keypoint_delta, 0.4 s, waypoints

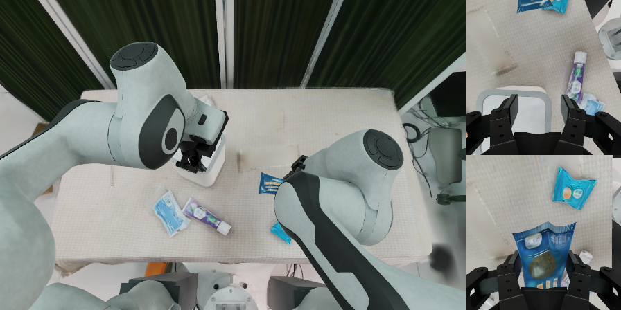R 147 680 178, -24 97 6, -25 0 -97, 49. L -61 611 241, 22 97 -8, -37 1 -93, 49. Camera 876, 1 93 37, 100 -1 0

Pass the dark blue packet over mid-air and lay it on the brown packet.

R632510499484501453511501529 L474528521464507566429508474
